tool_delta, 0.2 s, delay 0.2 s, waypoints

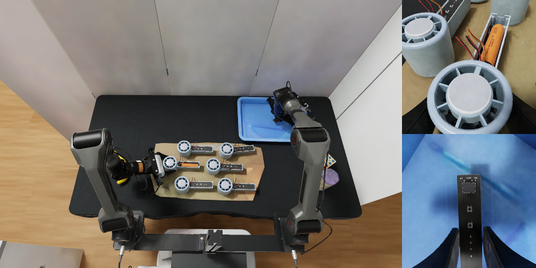R 368 973 592, 23 96 14, 55 -1 -83, 20. L -130 984 362, 80 53 29, 31 4 -95, 59. Camera 1013, 0 89 46, 100 0 0

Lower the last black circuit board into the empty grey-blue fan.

R454486443507500460494 L500500499500499499459
